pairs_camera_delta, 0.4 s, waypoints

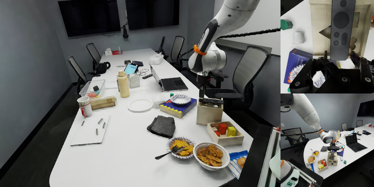R 393 33 945, 10 90 43, -44 43 -79, 62. Camera 630, -10 -90 -43

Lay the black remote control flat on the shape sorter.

position x=-3 y=-16 z=-24 rotation rx=+0.2 ry=+0.0 rz=+0.2 grip=-18
